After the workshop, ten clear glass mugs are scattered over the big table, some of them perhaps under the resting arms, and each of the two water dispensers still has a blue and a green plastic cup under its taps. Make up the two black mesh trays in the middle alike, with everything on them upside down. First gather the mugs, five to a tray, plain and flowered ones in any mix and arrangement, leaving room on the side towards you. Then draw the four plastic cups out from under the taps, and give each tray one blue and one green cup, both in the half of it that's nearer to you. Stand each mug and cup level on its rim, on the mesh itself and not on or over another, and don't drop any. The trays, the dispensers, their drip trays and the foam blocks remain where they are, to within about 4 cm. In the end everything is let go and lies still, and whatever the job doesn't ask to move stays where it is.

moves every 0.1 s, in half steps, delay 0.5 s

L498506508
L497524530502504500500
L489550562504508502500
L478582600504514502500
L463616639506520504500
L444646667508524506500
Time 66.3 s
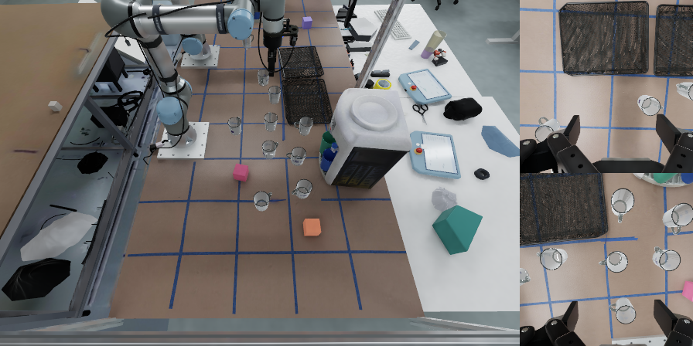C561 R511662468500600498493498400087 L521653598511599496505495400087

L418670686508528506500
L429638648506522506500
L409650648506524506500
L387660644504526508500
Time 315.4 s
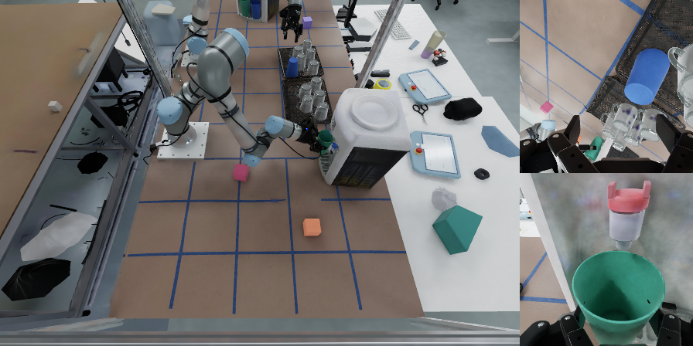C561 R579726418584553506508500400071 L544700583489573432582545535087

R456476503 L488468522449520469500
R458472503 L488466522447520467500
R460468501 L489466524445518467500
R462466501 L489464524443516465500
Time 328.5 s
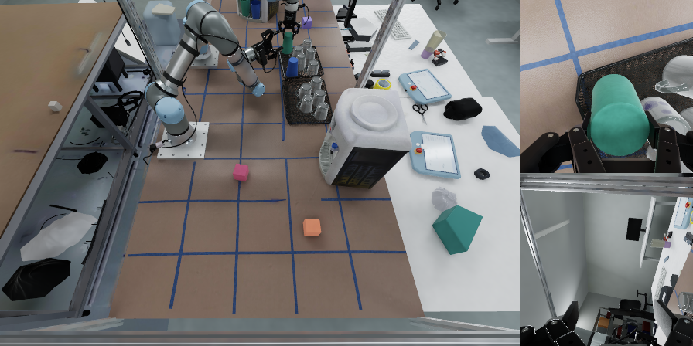C561 R531681563590479538524597496087 L546723630501600500598500478061

L500486502
L500484502
L500476502
L502470502
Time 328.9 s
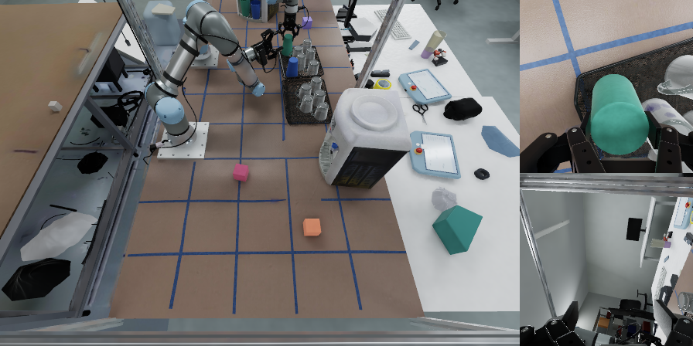C561 R531681563590479538524597496087 L546726630501600500598499478068

L502468502
L502468502
L502468502
L502470502
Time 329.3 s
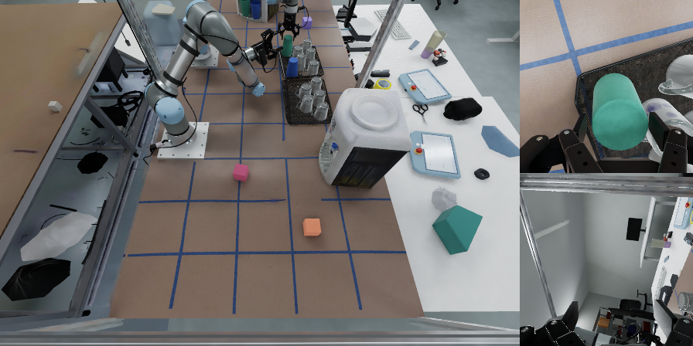C561 R531681563590479538524597496087 L545725630500600500598500478073

L502472502
L502474502
L502476502
L502478502
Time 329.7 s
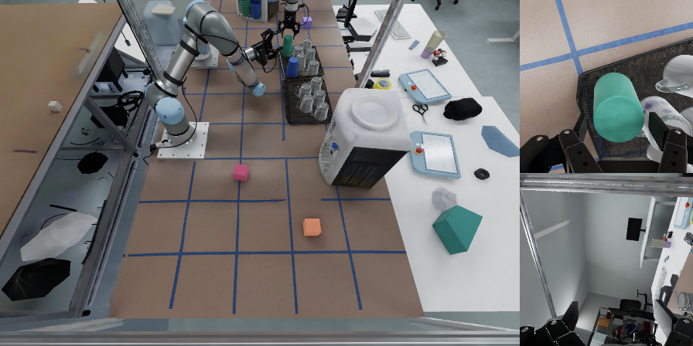C561 R531681563590479538524597496087 L545722630500600500598500478073

L502480502
L502482502
L502484502
L502484502
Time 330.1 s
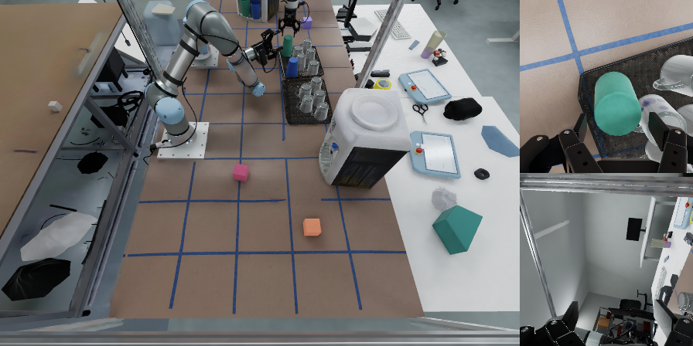C561 R531681563590479538524597496087 L545719630500600500598500478073

L502486502
L502486502
L502488502
L502488502
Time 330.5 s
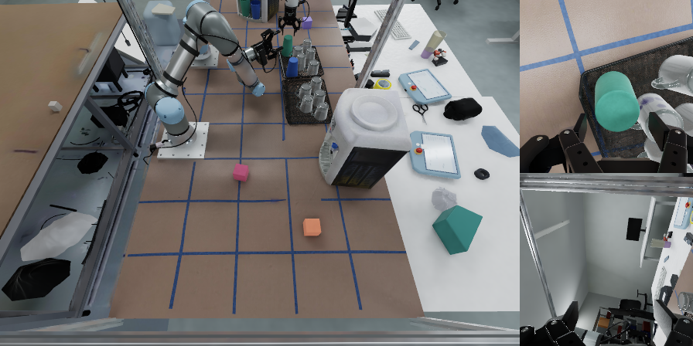C561 R531681563590479538524597496087 L545717630500600500598500478073

L502488502
L502488502
L502488502
L502488502
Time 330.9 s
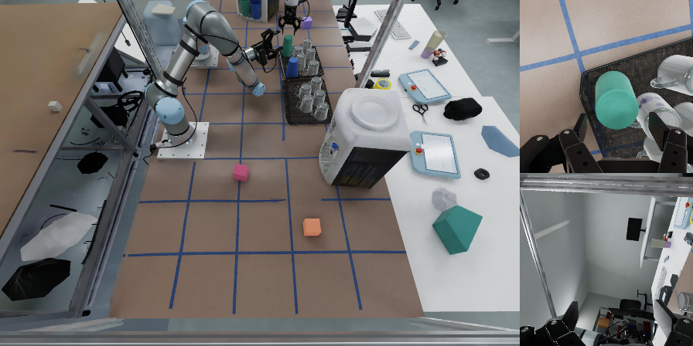C561 R531681563590479538524597496087 L545716630500600500598500478073

L502486502
L502486502
L502488502
L502492502
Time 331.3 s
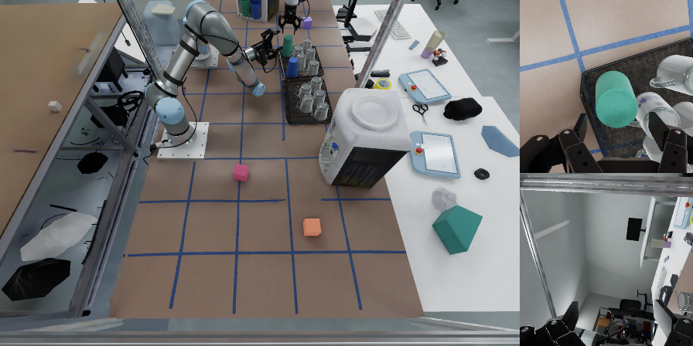C561 R531681563590479538524597496087 L545715630500600500598500478073

L502494502
L502496502
L502496502
hold
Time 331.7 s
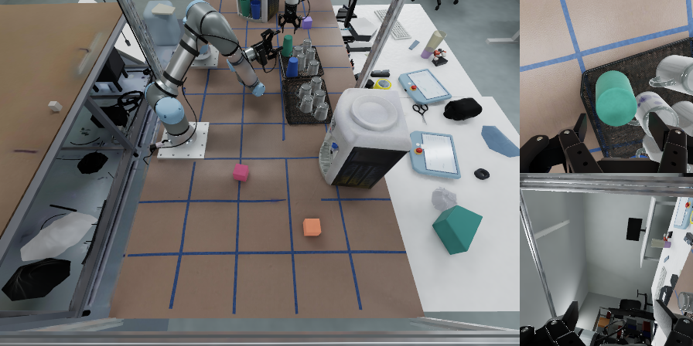C561 R531681563590479538524597496087 L545714630500600500598500478073

hold
hold
hold
hold
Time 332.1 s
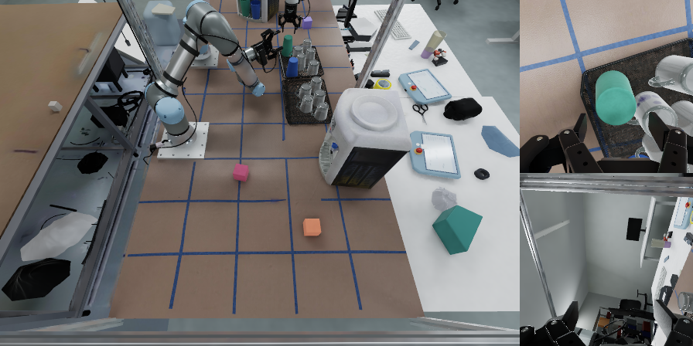C561 R531681563590479538524597496087 L545713630500600500598500478073

L498500510
L495500542500502494500
L490496588502504486500
L479494642506508478500
L462490697511512468500
L439484743519516462500
L444486699519512470500
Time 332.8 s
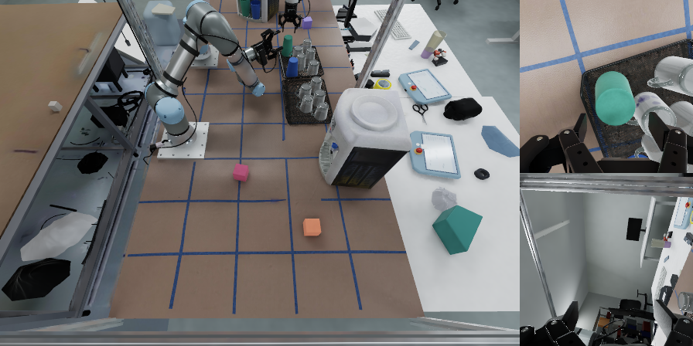C561 R531681563590479538524597496087 L546713631501600500598499478073

L421482720525514467500
L393476734535514467500
L408480688529512475500
L378472705539514475500
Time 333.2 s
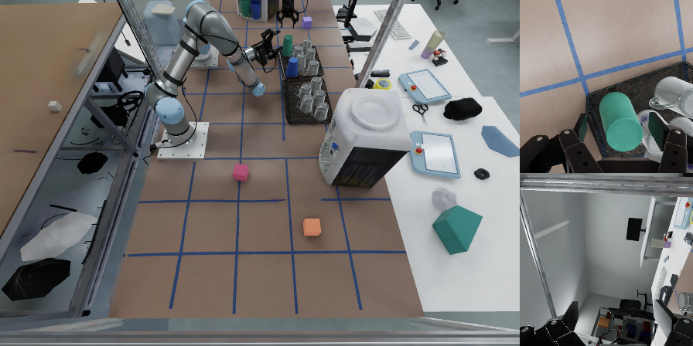C561 R531681563590479538524597496087 L544712646509600502597492475073

L352466709548514477500
L376472665540510483500
L352466667546510485500
L337464656550510491500
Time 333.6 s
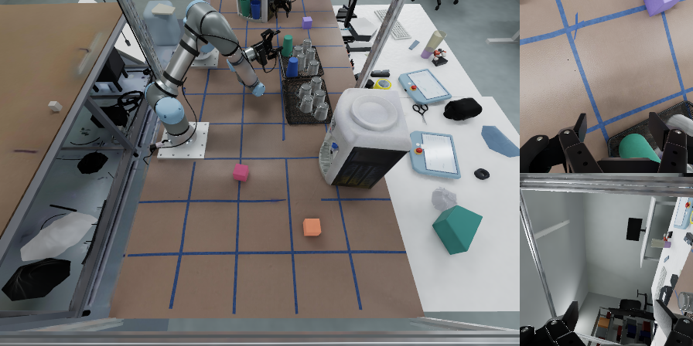C561 R531681563590479538524597496087 L535709673524597511593481468073

L321460648556510495500
L321460632556508499500
L340464605550506501500
L378474573538504503500
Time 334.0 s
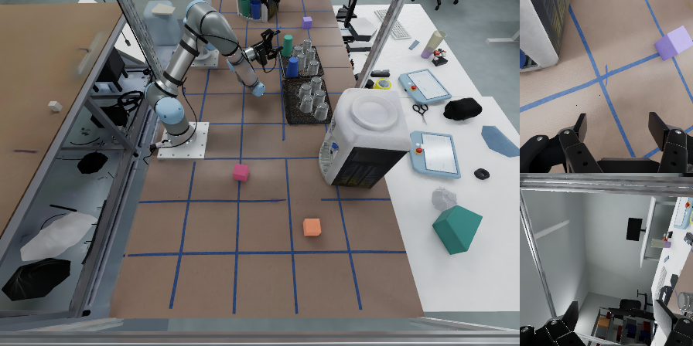C561 R531681563590479538524597496087 L520706697534591525589478460073

L419484544524502503500
L452492523514502502500
L476498511506500502500
L488500504
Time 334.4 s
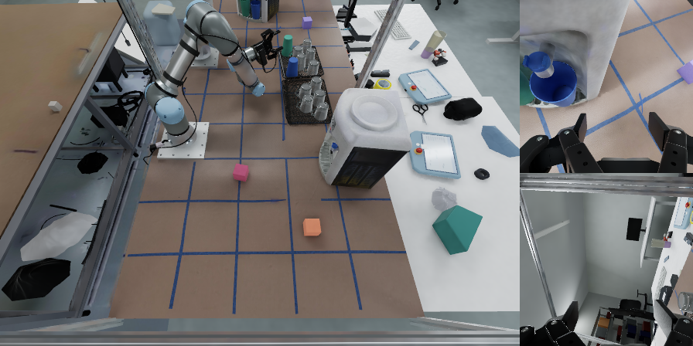C561 R531681563590479538524597496087 L500701716538582543586485452073

L494502500
hold
L490508504504502498500
L484514510506502498500
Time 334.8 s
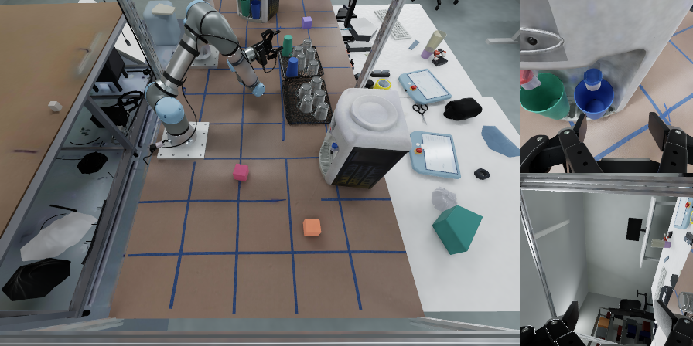C561 R531681563590479538524597496087 L489698723538576552586492450073

L478520516508502496500
L472524519510504496500
L470526521510504496500
L468528523510504496500
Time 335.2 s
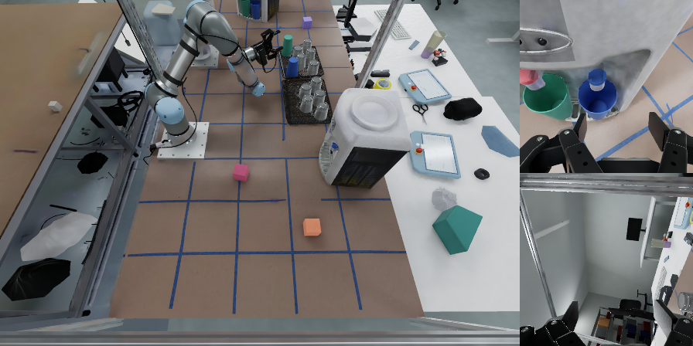C561 R531681563590479538524597496087 L488698723538576553586492450073

L468528523510504496500
L468528523510504496500
L468528523510502496500
L468528523510502496500
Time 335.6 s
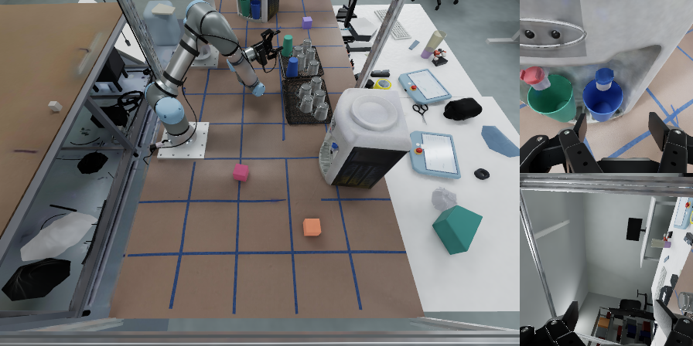C561 R531681563590479538524597496087 L485700725539574555586493449073

L468528523510502496500
L468528521510504496500
L468528521510504496500
L468528523512504496500
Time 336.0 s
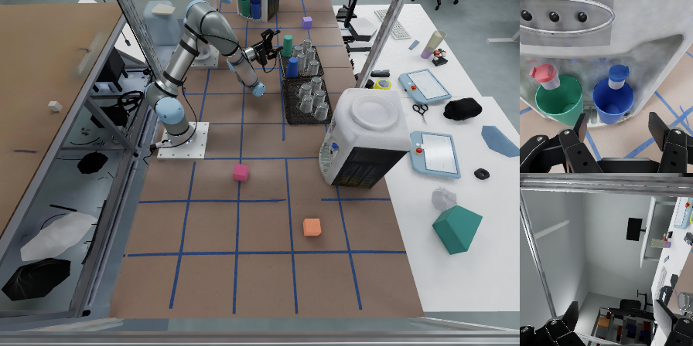C561 R531681563590479538524597496087 L481703728541571558585494447073

L468528523512504496500
L468528523512504496500
L468528521510502496500
L476522517508502498500
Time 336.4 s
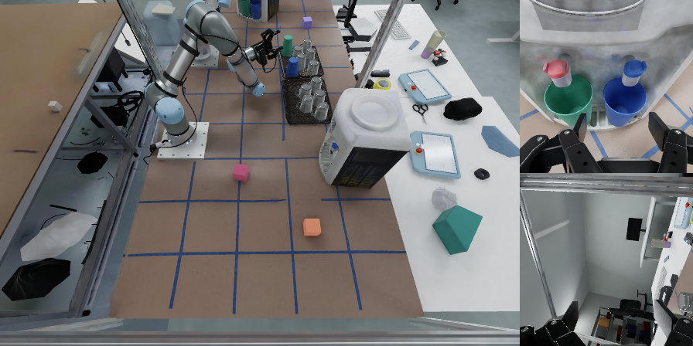C561 R531681563590479538524597496087 L477706730543567560584495446073

L478520514506502498500
L478520514506502498500
L480518512506502498500
L480518514506502498500
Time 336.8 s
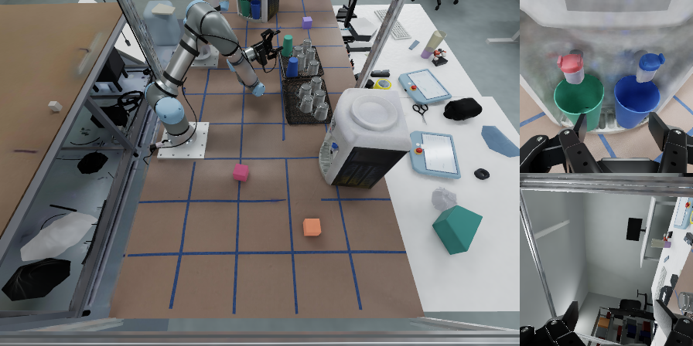C561 R531681563590479538524597496087 L473709733545563563583496444073

L482518512506502498500
L482516512506502498500
L486514510
L486514510504502498500
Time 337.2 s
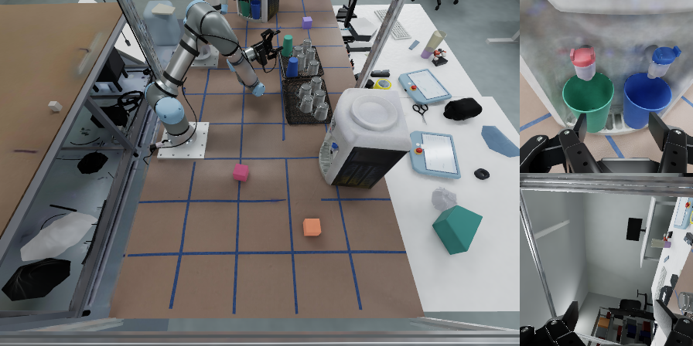C561 R531681563590479538524597496087 L470712735546561565583497444073

L488514510504502498500
L488512510
L490512508504502498500
L490512508
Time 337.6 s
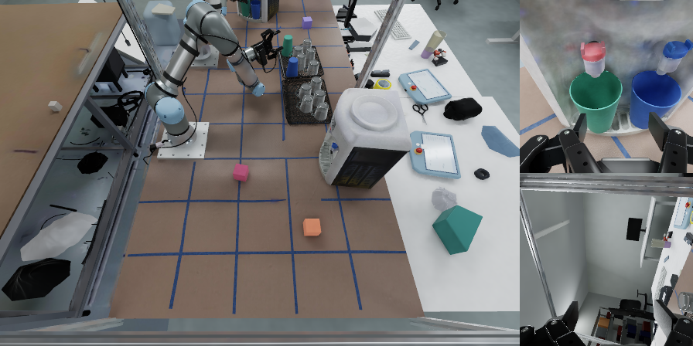C561 R531681563590479538524597496087 L468713737547559566582498443073

L492510506
L492510506504500498500
L494508504
L494508504
